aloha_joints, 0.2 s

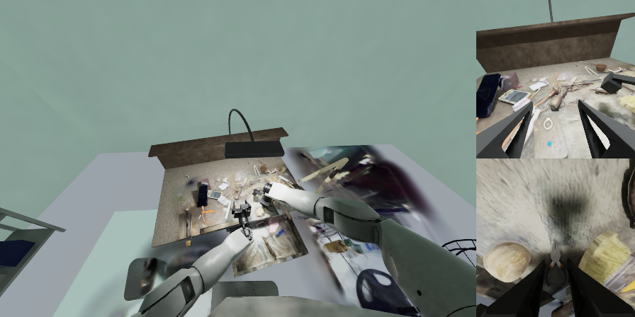R joints -50 -22 94 48 -36 -46 27, 590 -148 19, 1 0 -100, 84 -54 1, 36. L joints 13 14 -60 -63 24 -23 -55, 564 39 110, 98 15 -12, 14 -99 -10, 75. Torso joints -114. Base. Camera 158 58 955, 69 -1 -72, -1 -100 0
[0.221, 0.247, -1.044, -1.097, 0.417, -0.396, -0.959, 0.83, -0.868, -0.388, 1.637, 0.841, -0.623, -0.807, 0.464, 0.40, -0.114, 0.000, 0.000, 0.000]

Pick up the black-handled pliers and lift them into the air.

[0.221, 0.247, -1.044, -1.097, 0.417, -0.396, -0.959, 0.84, -0.868, -0.382, 1.638, 0.827, -0.623, -0.799, 0.467, 0.40, -0.114, 0.000, 0.000, 0.000]
